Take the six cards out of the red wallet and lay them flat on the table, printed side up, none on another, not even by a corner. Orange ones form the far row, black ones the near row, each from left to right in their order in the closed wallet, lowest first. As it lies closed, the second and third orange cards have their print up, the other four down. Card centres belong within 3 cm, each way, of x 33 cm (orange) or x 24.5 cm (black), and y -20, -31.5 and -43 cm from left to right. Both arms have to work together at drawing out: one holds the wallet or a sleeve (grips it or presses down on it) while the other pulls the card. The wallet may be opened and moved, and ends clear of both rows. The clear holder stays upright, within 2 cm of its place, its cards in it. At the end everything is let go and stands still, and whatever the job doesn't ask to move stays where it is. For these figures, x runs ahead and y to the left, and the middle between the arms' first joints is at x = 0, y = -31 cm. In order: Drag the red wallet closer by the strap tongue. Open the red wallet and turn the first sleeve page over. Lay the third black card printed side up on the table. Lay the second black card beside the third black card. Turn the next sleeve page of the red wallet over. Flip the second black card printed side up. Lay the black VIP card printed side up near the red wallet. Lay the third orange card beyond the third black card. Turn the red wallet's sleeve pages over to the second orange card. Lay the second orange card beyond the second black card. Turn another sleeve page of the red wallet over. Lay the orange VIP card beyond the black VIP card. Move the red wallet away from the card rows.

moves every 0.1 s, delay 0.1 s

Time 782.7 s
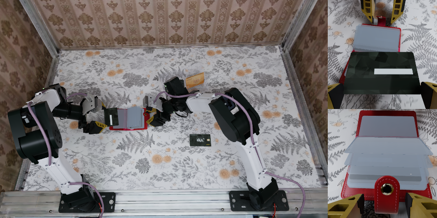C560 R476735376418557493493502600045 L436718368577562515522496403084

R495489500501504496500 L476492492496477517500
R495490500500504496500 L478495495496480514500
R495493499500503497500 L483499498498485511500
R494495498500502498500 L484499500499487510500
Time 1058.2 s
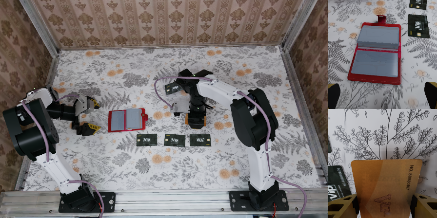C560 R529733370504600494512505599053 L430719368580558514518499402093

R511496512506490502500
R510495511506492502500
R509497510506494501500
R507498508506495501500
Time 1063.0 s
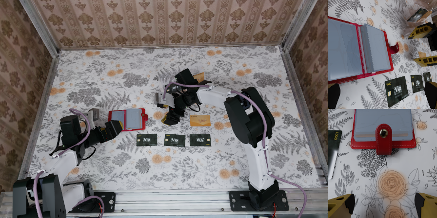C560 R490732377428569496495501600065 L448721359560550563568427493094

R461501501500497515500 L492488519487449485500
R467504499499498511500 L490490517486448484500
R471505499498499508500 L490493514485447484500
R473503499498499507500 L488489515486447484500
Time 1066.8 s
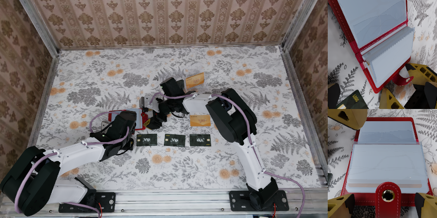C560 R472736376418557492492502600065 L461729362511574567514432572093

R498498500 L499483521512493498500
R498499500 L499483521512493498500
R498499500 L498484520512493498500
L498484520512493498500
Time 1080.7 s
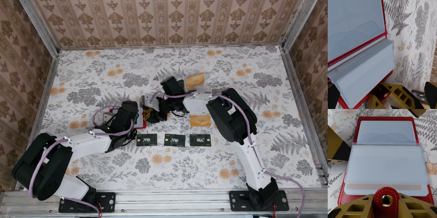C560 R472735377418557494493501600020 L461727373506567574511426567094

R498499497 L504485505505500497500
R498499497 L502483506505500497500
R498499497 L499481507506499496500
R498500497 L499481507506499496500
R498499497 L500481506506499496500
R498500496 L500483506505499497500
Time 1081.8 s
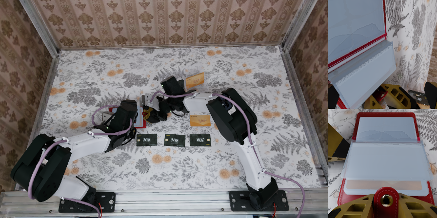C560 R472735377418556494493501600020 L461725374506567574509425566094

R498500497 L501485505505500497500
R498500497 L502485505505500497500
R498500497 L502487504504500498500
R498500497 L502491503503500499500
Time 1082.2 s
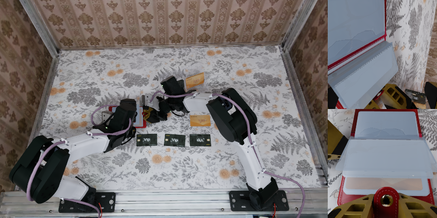C560 R472735377418556494493501600020 L461724374506565575508424565094

R498500497 L502493503
R498500497 L501494503
R498500497 L501494503
R498500497 L501494503
R498500497 L502494503
R499501497 L502494503
R499500497 L501494503
R499500497 L501494503
R499500497 L502494503
R499500497 L501494503
R499500497500499505490 L504496503502501500500
R498500497499499509490 L507498503501502500500
R498500497499499514490 L510500504
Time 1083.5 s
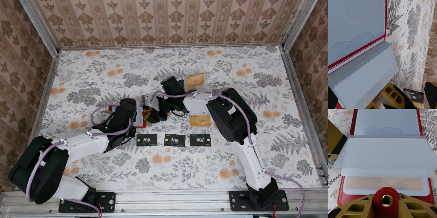C560 R472735377417555494493501600020 L461723375507565576508424564094

R500501498498499516490 L514502504500503501500
R501500498498499513490 L518504504499504501500
R501501498498499509490 L521504504499505501500
R500501497499499505490 L519502503500505501500
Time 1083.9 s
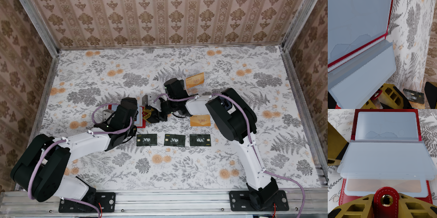C560 R472734378411546494493501600020 L462723376506565575509424565094

R500502496499499504490 L519500502501505499500
R500502495499498503490 L518498502501505499500
R500503495498499502490 L515496501502505498500
R501504495 L513494501502504498500
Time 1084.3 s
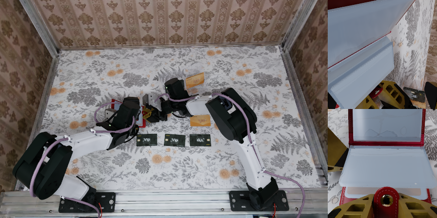C560 R472734378410544494493500600020 L464723376507565576510424565094

R501505495 L512494501502504498500
R501505495 L511492501503503497500
R501505495 L509489501504503497500
R501505495 L508488501504503497500
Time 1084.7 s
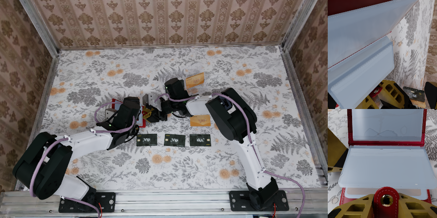C560 R472734378410544494493500600020 L464723376507565576510424564094

R501504495 L508489501504503497500
R501505495 L508492501503503497500
R501504496 L508494500502503498500
R501503496 L508495500502503498500
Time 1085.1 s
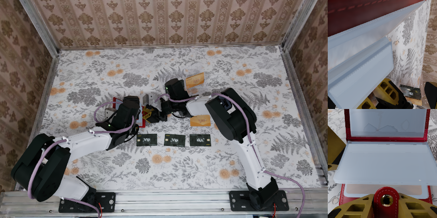C560 R471734378410543494493501600020 L464721376508564577509423563094

R501503496 L509495500502503498500
R501503496 L509495500502503498500
R501503496 L509495500502503498500
R501503496 L508495500502503498500
R501503496 L508495500502503498500
R501503496 L507495500502503498500
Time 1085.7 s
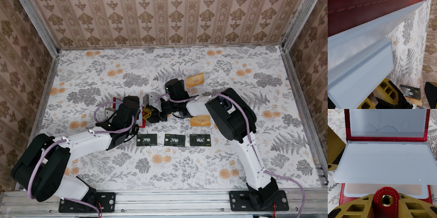C560 R471734378410542494494501600020 L464721376508564577509423563094

R501503496 L507495501502502498500
R501503497 L507495501502502498500
R501503497 L507496501502502498500
R501503497 L507495501502502498500
R501502497 L507495501502502498500
R501502497 L507495501502502498500
R501502497 L507496501502502498500
R501502497 L507495501502502498500
R500502497 L506496501502502498500
R501502497 L507496501502502498500
R501502497 L499500500501500500500
R501502497499499498490 L491503500501498502500
R501502497499499497490 L489507498500497503500
R501502497500499496490 L488510496499497503500
R500501498500499496490 L486513494499497503500
R500501498500499495490 L485515493498497504500
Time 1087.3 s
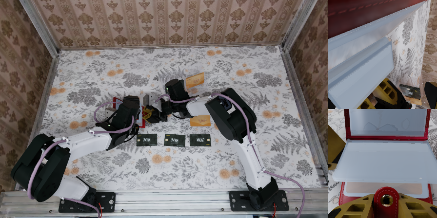C560 R472734378410542494494501600020 L464721376508564577509423563094

R500502498500499494490 L485516490498498504500
R500501498500499493490 L486516488497498504500
R500501498500500493490 L487515485497499504500
R501501499500501494490 L489514484497500504500
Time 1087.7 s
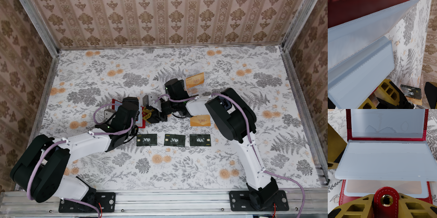C560 R471734377410544492492500600020 L464722375508563577508423563094

R501501501500501494490 L490513484498500504500
R502501502500502495490 L493512483498501504500
R501500503501502495490 L494512483498501504500
R501499505501503495490 L495512482498502504500
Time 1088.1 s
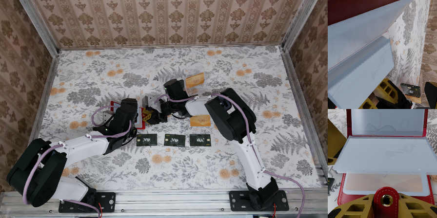C560 R471735376411544490490502599020 L463721374509562578508422562094

R501500506501503495490 L494514485497501505500
R501500508502504495490 L493516486496501505500
R502499509502505495490 L492518488495500506500
R502499509502505495490 L491518488495500506500
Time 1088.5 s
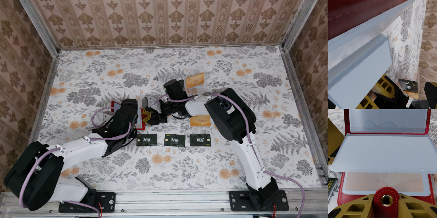C560 R471735375411544489488502599020 L464720373511561579508420560094

R502500509502505495490 L491518488495500506500
R502500509502505495490 L491518488495500506500
R502500509502505495490 L492518488495500506500
R502500509502505495490 L491518488495500506500
R502499509502505495490 L492517488496500505500
R502500510502505495490 L492517489496500505500
R502500510502505495490 L492516489496500505500
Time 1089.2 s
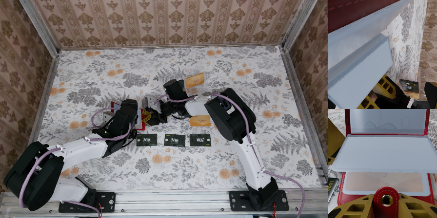C560 R471735374411544488488502599020 L463720372510561579508421560094

R502500510502505495490 L493515490495500505500
R502500510502505495490 L493515490495500505500
R502500510502505495490 L493515490495500505500
R502500510501505495490 L493515490495500505500
R502500510502505495490 L493515490495500505500
R502500510502505495490 L493515490495500505500
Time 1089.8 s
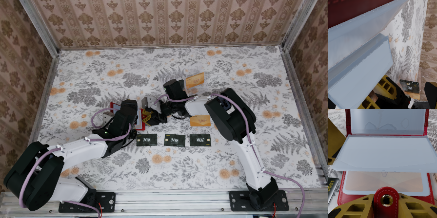C560 R471735374411544488488502599020 L463721372510561579508421560094

R502500510502505496490 L493515490495500505500
R502500510502505496490 L495514491496501504500
R502500511502506496490 L496511492496501504500
R502499511502506496490 L498508494497501503500
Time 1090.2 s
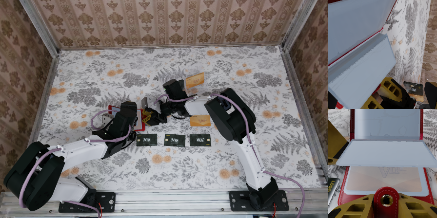C560 R471735374411545487487502599020 L462723371508562578510422561094

R502500511502506496490 L499504497498501502500
R502500511502506496490 L499504497
R502499511502506496490 L499504497
R502499511502506496490 L499504498
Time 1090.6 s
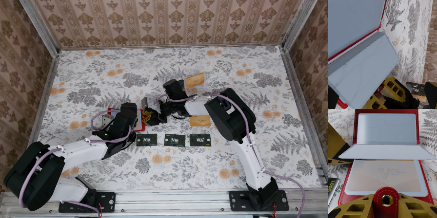C560 R471735374411545487487502599020 L462723370508563577510422562094

R502500511502506496490 L499503498
R502500511502506496490 L499503498
R502500511502506496490 L499503498
R502500511502506496490 L499503498
R502500511502506496490 L499503498
R502500511502506496490 L499503498
R502500510502505496490 L499503498
R502499510502505497490 L500502498
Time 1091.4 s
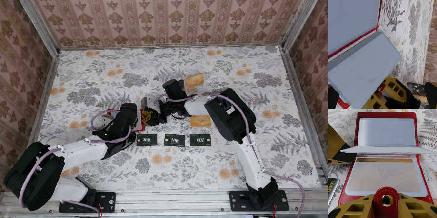C560 R471735374412546488488503599020 L462724370508563577511422562094

R503499510502504498490 L499503498
R503500510503504498490 L499503498
R503499510503504499490 L500502498
R503499510503504499490 L503500500
R503500510502504499490 L507499502499502500500
R503500510502504499490 L508495506500501500500
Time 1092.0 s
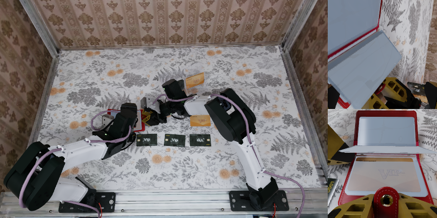C560 R471735374412547488488503599020 L462724370508563577511423562094

R503499510502504499490 L509492510501501499500
R503499510503504499490 L505489512502499498500
R503499510503504499490 L500488511502498498500
R503499510503504499490 L492486510503496497500
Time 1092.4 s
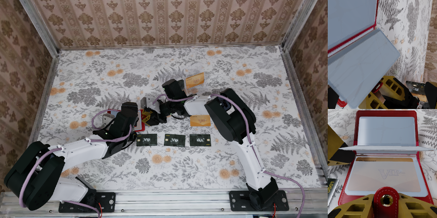C560 R471735374412547488488503599020 L462723370508563577511422562094

R503499510503504499490 L487484508504495497500
R503499510503504499490 L480484507505493496500
R503499510503503499490 L476487505505493496500
R503499510503503499490 L474497503502492498500
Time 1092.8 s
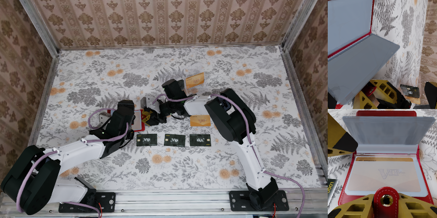C560 R471735374413547489489503599020 L459720372506561579507421560094

R503499509503503499490 L475504501500493499500
R503499510503503499490 L484504501500495500500
R503499510503503499490 L485506501499496500500
R503499509503503499490 L488506501499496500500
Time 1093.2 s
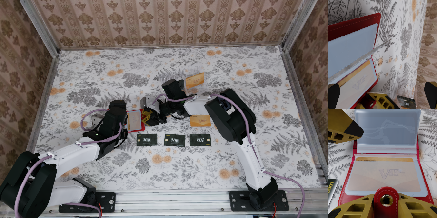C560 R471735374413547489489503599020 L452720371500561580503420561094

R503499510503503499490 L487507502499496500500
R503499509503503499490 L490509501498497500500
R503499509503503499490 L491510502498497501500
R503499510503503499490 L493511502497498501500
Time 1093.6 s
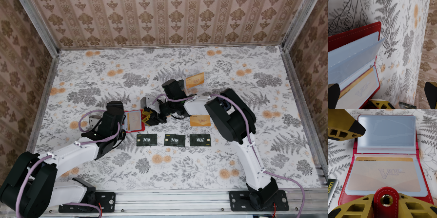C560 R471735374413547489489503599020 L449721371497561579502421562094

R503499510503503499490 L495511502497498501500
R503499509503503500490 L495511502497498501500
R503499509503503500490 L496512502497499501500
R503499509503503500490 L496511503497499501500
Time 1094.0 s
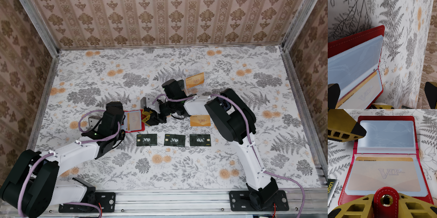C560 R471735374413547489489503599020 L448723371496563577502423563094

R503499510503503500490 L497508503
R503499510503503500490 L499505503
R503499509502503499490 L499503503
R503500508502503499490 L499503503
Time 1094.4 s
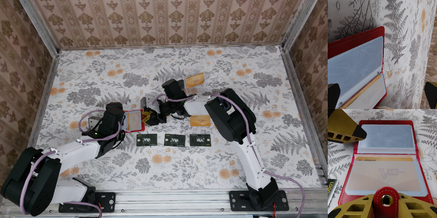C560 R471735374413547489489503599020 L447725371495565576502424565094

R503499509502503500490 L499503503
R503499509503502500490 L499503503
R503499508503502500490 L499503503
R503499509502503500490 L500502503
R503499509503503500490 L502501503
R503499509503503500490 L503499502
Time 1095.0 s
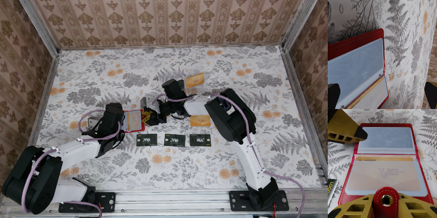C560 R471735374413547489489503599020 L446726371494565575502425566094

R503499508502503500490 L503498502
R503500508502502499490 L503498502
R503500508502502499490 L503498502
R503499508502502500490 L503489500
R503499509503503500490 L503481499
R503499509503503500490 L502474497
R503499509503503500490 L502469497
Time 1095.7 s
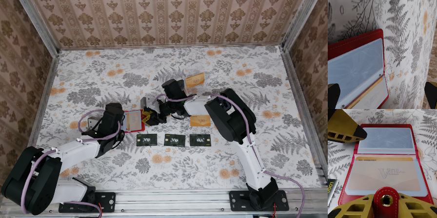C560 R471735374413547489489503599020 L446725371494565576502424565094

R503499508502502500490 L500474496500510504500
R503500508502502499490 L498483494499520509500
R503500508502502499490 L497491493499529514500
R503499508502502500490 L499495493499534515500
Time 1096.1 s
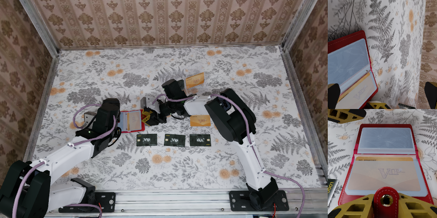C560 R471735374413547489489503599020 L444716372497562578510422562094

R503499509502502500490 L503501490498539517500
R503499509502502500490 L506503490497541517500
R503499508502502500490 L508502489498543517500
R503499508503502500490 L509501488498544516500
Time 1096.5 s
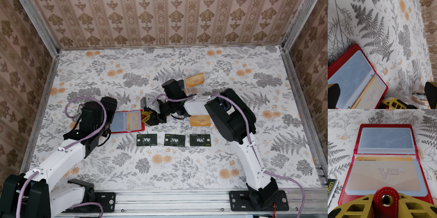C560 R471735374413547489489503599020 L440715372508563577540427555094

R503499508503502500490 L510497489500544516500
R503499508502502500490 L512493490501544515500
R503499508502502500490 L514488494502545514500
R503499508502502500490 L513490495502545514500
